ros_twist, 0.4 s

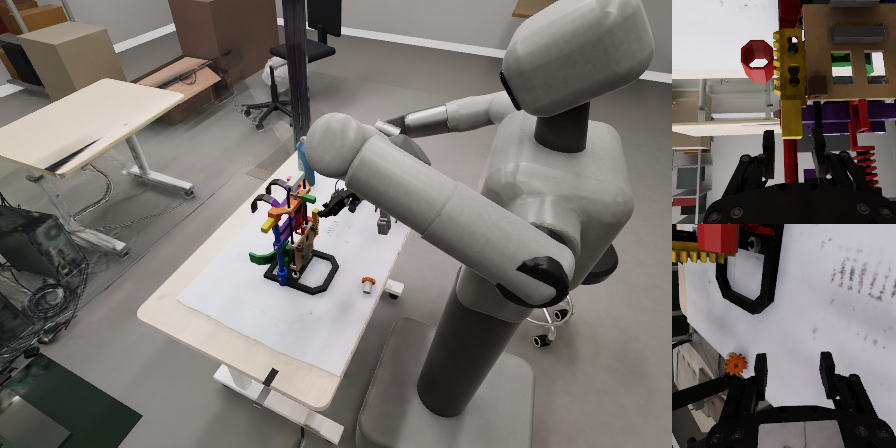R 424 -183 99, 11 75 -65, 21 -66 -73, 41. L 443 -35 197, 71 5 -70, -6 100 1, 28. Camera 95 614 844, 32 -65 -69, -90 -44 0

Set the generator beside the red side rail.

right_twist: {linear: {x: 0.013, y: -0.116, z: -0.010}, angular: {x: -0.26, y: -0.05, z: -0.07}}
right_gripper: {position: 0.044}
left_twist: {linear: {x: -0.016, y: -0.001, z: 0.014}, angular: {x: 0.00, y: 0.01, z: 0.00}}
left_gripper: {position: 0.028}
